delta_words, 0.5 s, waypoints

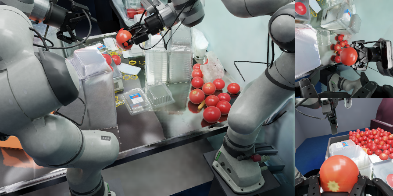R -101 573 963, -89 38 -26, -23 14 96, 65. L -213 503 915, 76 58 28, 56 -81 17, 88. Camera 1007, 0 68 74, 100 0 0

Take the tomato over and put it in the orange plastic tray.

R left 29 up 27 near 13 tipaway 3 ccw 2 tipleft 8 close 40 L right 15 up 5 away 7 cw 1 tipright 5 open 1
